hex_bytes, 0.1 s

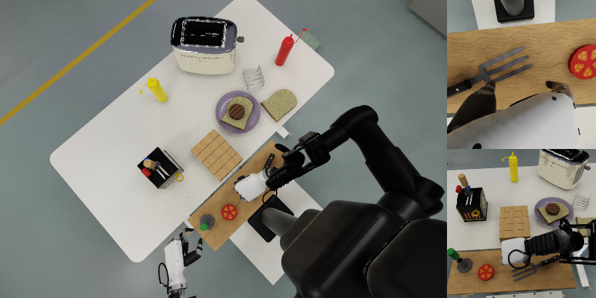R 99 906 2, 4 100 -4, -79 1 -61, 74, tips -21 99 189, -18 186 200, -34 117 152, -55 123 145, -76 129 139. L -97 816 -153, 63 50 60, -69 0 73, 34, tips 20 129 171, 22 198 183, 30 145 130, 52 150 125, 74 154 119. Camera 953, 0 98 18, 100 0 0

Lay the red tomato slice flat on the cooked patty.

80C8D08098028047CE2728008008008008008008008008008008008008008008007FC8037FD800800800925800800800800800800800800800800800800800800800
